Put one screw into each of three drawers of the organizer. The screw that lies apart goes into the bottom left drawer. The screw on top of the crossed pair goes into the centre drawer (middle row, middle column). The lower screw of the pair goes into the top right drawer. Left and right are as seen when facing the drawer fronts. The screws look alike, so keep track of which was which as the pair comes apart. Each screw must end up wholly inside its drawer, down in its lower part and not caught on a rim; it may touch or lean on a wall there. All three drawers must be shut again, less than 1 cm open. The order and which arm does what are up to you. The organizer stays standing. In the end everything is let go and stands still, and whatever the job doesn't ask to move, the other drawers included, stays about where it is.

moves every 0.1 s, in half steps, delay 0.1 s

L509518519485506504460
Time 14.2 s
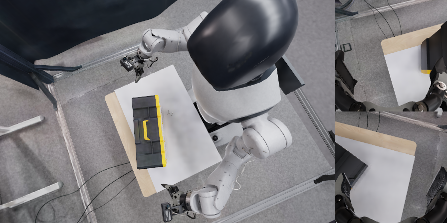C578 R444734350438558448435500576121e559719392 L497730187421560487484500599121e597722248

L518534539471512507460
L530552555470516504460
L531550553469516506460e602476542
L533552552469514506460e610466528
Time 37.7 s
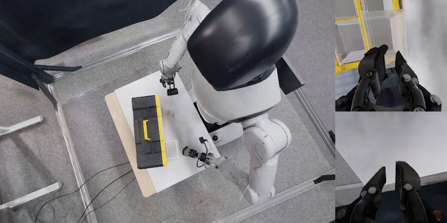C578 R500785356494600495402493480014e545698423 L529793243408522532521597492010e602700205

R515514496505492498500e469502501 L509506489e542512528
R512516503510490498500 L507502499
R513518499510492498500 L505502502
R510514498505494498500 L506502505
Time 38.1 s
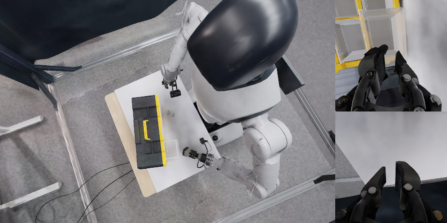C578 R503788356496600500404496474014e541699422 L529793242407520531518598491010e610704210

R511512496503494497500e480502500 L506502505
R509510500504494500500e476500500 L505502504e517504512
R505510502506494501500 L503500503e518504513
R508510501505496498500
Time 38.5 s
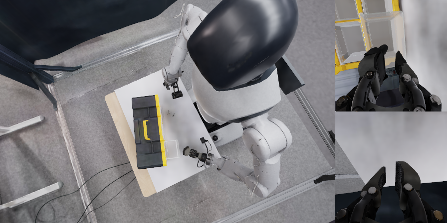C578 R505790355497600503405498470014e539701421 L530794243407520532518598491010e611704211

R507508499503496499500
R504504500e487500501
Re487498501
hold
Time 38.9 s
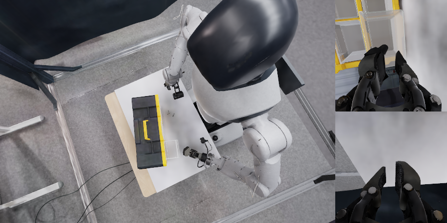C578 R506791355497600505405499468014e538701421 L530793243407520532518598492010e611704212

hold
hold
hold
hold
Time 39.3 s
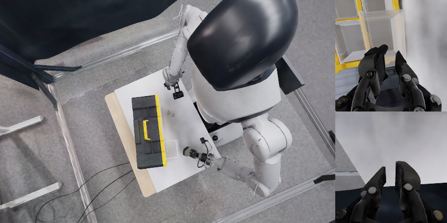C578 R506791356497600505405499467014e537701421 L530793242407520532518598492010e612704212

R502502495e497504497
R506506481496506498500e495510491
R511508461493512497500e491516487
R516510441487516494500e485522480
R519510428485520495500e478524475
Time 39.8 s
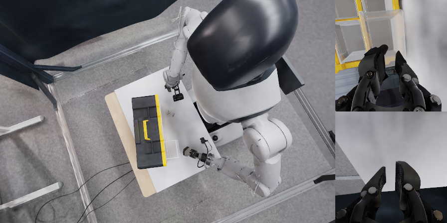C578 R508793350499600502404499473014e535703419 L530794242407520532518598492010e612704212

R522510418483522494500e472528470
R526510409484522493500e467530466
R523508405484524493500e462532459
R521506404485526493500e456528456
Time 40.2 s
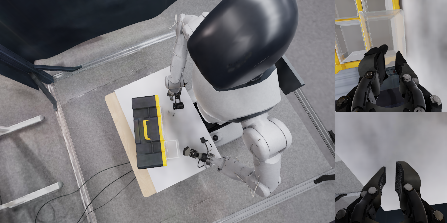C578 R514795334503599490400502491014e529709413 L530793243407520532518598492010e612704212

R520506412489524495500e451526454
R516506420491522496500e447522452
R512508431494522499500e445516451
R504508443497522501500e443512450
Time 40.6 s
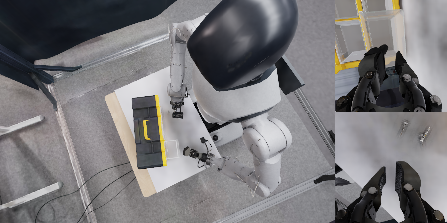C578 R518797317504598482401506511014e520713404 L530793243407520532518598492010e612704212

R500510456501520503500e443506450
R491510467504518506500e444502453
R488512479505514509500e450498455
R482512487505512509500e454494462
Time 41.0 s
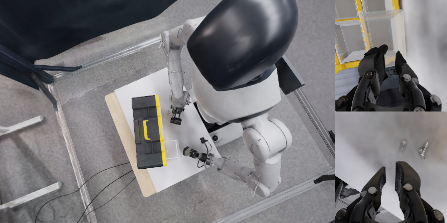C578 R518800310499599483404504527014e509714395 L530793243407520532518598492010e612704212

R480510495507512510500e460492467
R477508498506510511500e468492473
R483506499503506508500e476494480
R489502500e485496489
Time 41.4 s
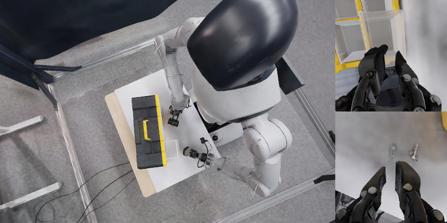C578 R514802310491599488407496536014e502713389 L530793243407520532518598492010e612704212

R496500498e494498495
hold
hold
hold
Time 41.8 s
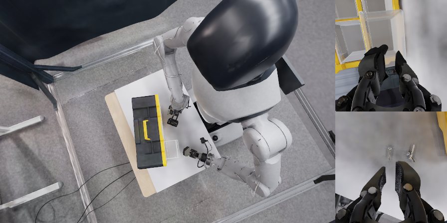C578 R513802310490599488407495536014e500713387 L530793243407520532518598492010e612704212

hold
R497510488504498502500
R493518481505494504500
R493518477503492503500
R497512488
R499512493
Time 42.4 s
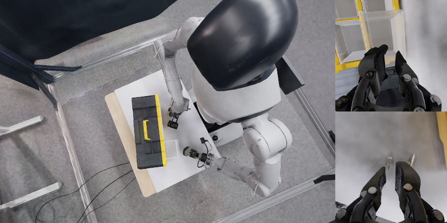C578 R512805307489599490406492533014e500714383 L530794243407520532518598492010e612704212

R500514496502498501500
R502514496
R503512497
R503510499
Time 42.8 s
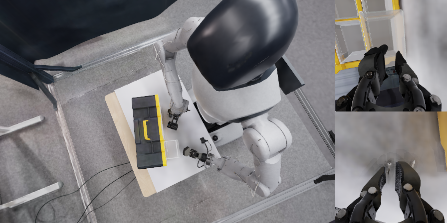C578 R511807306488599491406491532014e500715381 L530794243407520532518598492010e612704212

R504510500
R504510500
R504510500
R504506502
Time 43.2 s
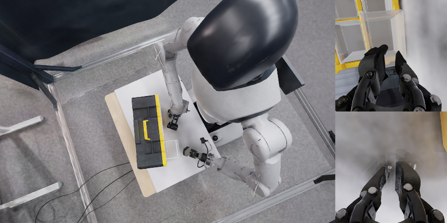C578 R511809306488599491406491532014e501715381 L530794243407520532518598492010e612704212

R504502502
R504502502
R504502502
R504502502
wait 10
R502502501500498500487
R502502501500498500487
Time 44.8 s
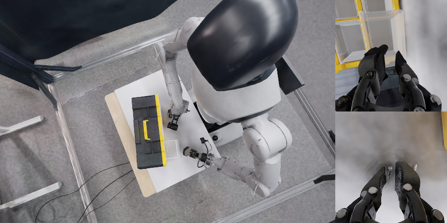C578 R511809306488599491406491532009e501715381 L530794243407520532518598492010e612704212

hold
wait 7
R506478492
R510456483500496500496
R517452453496490498496
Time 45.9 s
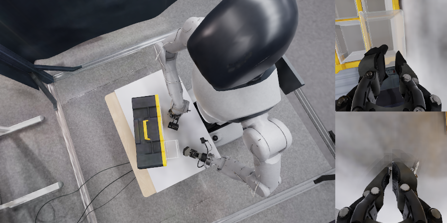C578 R513807306489599492405492531004e501715380 L530794243407520532518598492010e612704212

R521464435495486498496
R527470426495486496496
R516480450498492499496
R516480450498490499496
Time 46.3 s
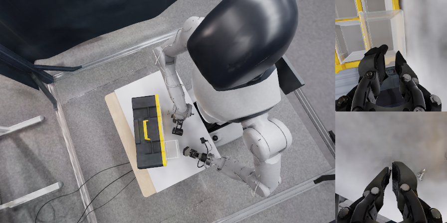C578 R518801295492599489403494522004e499716372 L530794243407520532518598492010e612704212

R522482442497486497496
R524476427495484496496e488492433
R515484452499490497496e484488449
R508476449498490499496
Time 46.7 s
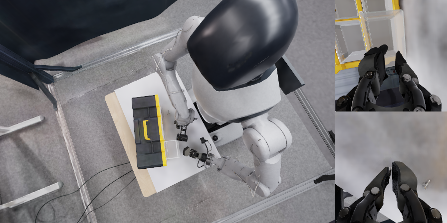C578 R523798285496599488401498513004e499716362 L530794243407520532518598492010e612704212

R513470442501486498496
R519462429498484499496
R510472449498492499496
R495452447501490503496e479466436
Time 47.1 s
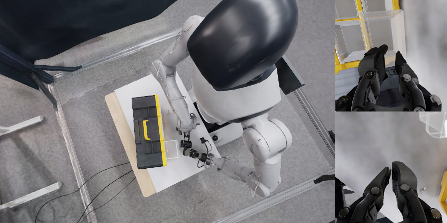C578 R527793275499599488400499503004e498713351 L530794243407520532518598492010e612704212

R486426434505486509496e468444411
R465424421502486514496
R459446431503490512496
R455458440506494511496
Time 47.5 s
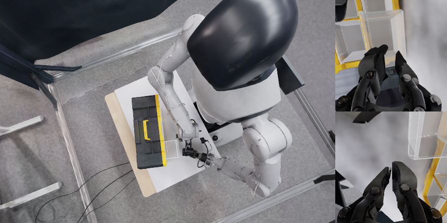C578 R524782264495600492400495494004e495706338 L530794243407520532518598492010e612704212

R471470458501498507496e485450450
R469484457502498505496e487448450
R446492449506496511496
R443490437504498511496
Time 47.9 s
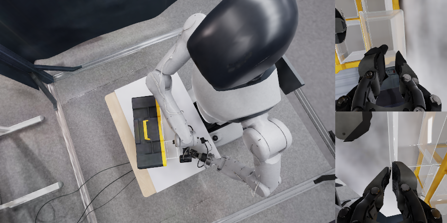C578 R517778255491600496401491491004e494698327 L530794243407520532518598492010e612704212

R470492460
R477516472500502504496e512480473
R478538477e519488471
R474528484
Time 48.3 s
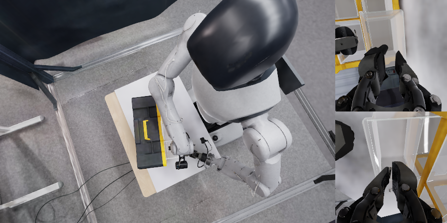C578 R511781248488599498401487490004e497694320 L530794243407520532518598492010e612704212

R488526492
R497530497
R496530498
R496524498
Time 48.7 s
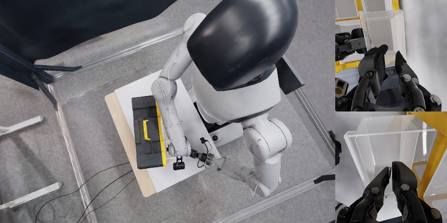C578 R508787246486599498401486490004e501695318 L530794243407520532518598492010e612704212

R499518497
R499514497
R499512497
R498510499
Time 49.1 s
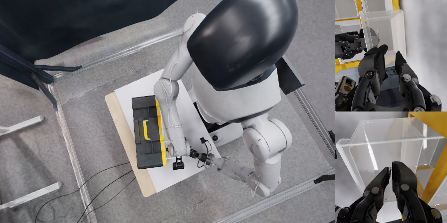C578 R508791246486599498401486490004e503696317 L530794243407520532518598492010e612704212

R498510499
R497510497
R497508497
R499502497500498500514
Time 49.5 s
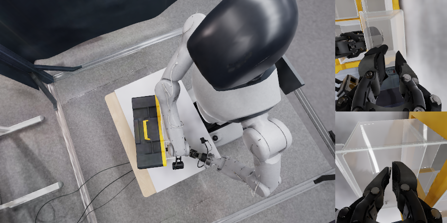C578 R507793246486599498401486490004e504697317 L530794243407520532518598492010e612704212

R501500498500498500507
hold
hold
R499498497
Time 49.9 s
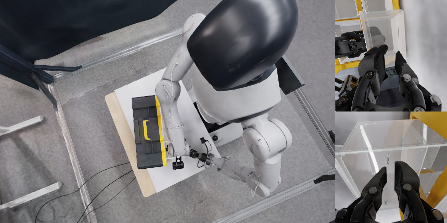C578 R507794246486599498402486489011e504697317 L530794243407520532518598492010e612704212

R499498497
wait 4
R503468499
R507440499
R508438497
R509448519497504501500
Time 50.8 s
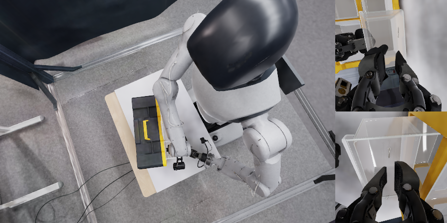C578 R509787246486599498402486489011e501695318 L530794243407520532518598492010e612704212

R512452543496508500500 Le512504512
R509470535 Le514504513
R504490544497506501500e461484528
R507500562495512502500e455486541
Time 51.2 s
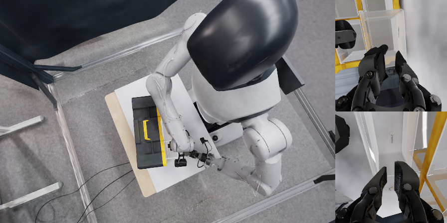C578 R511779252486599496401486494011e493693324 L530793243407520532518598492010e613704213

R505506577495510502500
R503506552497506501500
R502514549497508501500 L482504501501496503500e505516524
R503520561494512499500e475502546 L463508505504492506500e496530538
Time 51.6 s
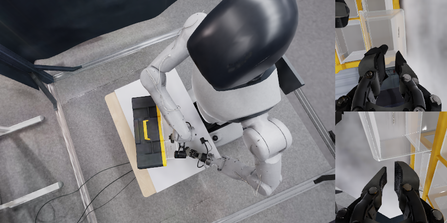C578 R512779263484599493401484502011e486692332 L529794243407520532518598492010e613705214

R506528579494512499500e474506558 L453508503503488508500
R499516552 L472506498500492504500
R499520550498506499500 L468502494
R495528559494510499500 L454502490
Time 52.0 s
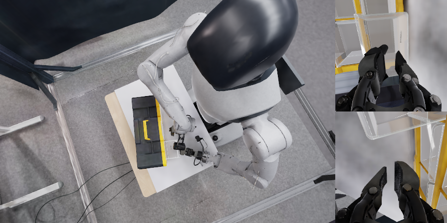C578 R512783273483598489402484510011e482693340 L522795244405516527515599494010e611710220

R496538577496510500500 L442498492500498504500e479518521
R500524555498506499500 L461496494e493516521
R499522552498506499500e506526560 L463498490
R493526558493510501500e509532578 L460504491
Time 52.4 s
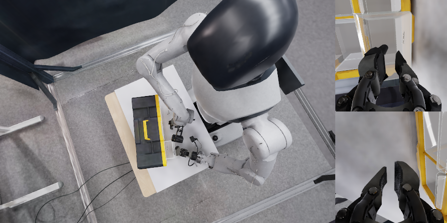C578 R511788284481597486403484516011e481697351 L513795243405514527513599494010e608712222

R497536580496514498500 L444498488
R499524552498508499500 L461496489
R496524553498506499500 L469496490
R493526560494508499500e523522585 L470500493e491510516
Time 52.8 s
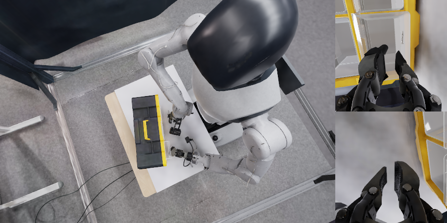C578 R509793294479596483404484523011e483701364 L506795242405515527514599494010e603714223

R490532575496512500500e531524597 L464496493e490510517
R499524556499510497500 L478498490
R500518544498506499500 L490502493
R495514535496506500500 L490500493
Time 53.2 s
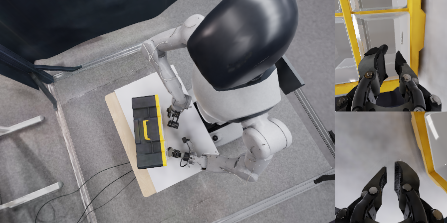C578 R507798304477595480406484529011e487704378 L501795242405514527513599494010e602716225

R498516539498506499500e526508554 L487498494
R497512531e529510548 L490498493
R502512529499504497500 L492498494
R501510522 L494498495e506504511
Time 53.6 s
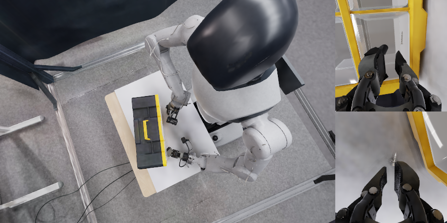C578 R505800310476595478407484532011e490705386 L500795242405514527513599494010e601716226

R503508519498504499500 L494498495e507504514
R502506516 L498500495
R501506518 L500502496
R500504515e523506528
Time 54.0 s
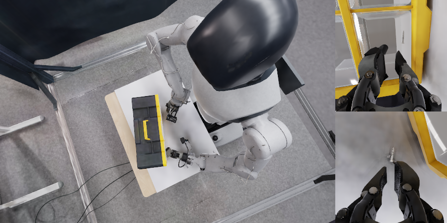C578 R505802313476594477407484534011e492705390 L498795241405514526513599494010e601717227

R501504512498502499500e527510528 L499502497
R506504511
R504502506
hold
